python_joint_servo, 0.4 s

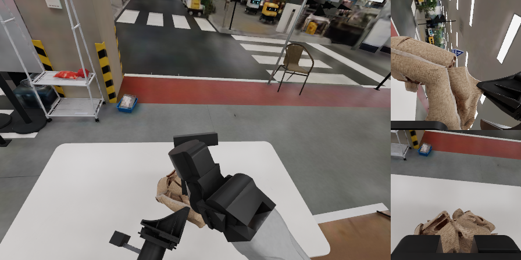R joints 35 103 120 -61 30 19, 397 -62 319, 80 -5 -60, 1 -99 10, 8. L joints -41 91 30 73 -14 -81, 333 -37 247, 88 -43 20, -23 0 97, 74. Camera 147 23 750, 71 -19 -68, -15 -98 12
right.servo_j([0.607, 1.806, 2.096, -1.060, 0.518, 0.324])
right.gripper.move(0.008)
left.servo_j([-0.712, 1.583, 0.517, 1.276, -0.244, -1.419])
left.gripper.move(0.074)

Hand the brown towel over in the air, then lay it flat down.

right.gripper.move(0.000)
left.servo_j([-0.685, 1.630, 0.614, 1.225, -0.227, -1.439])
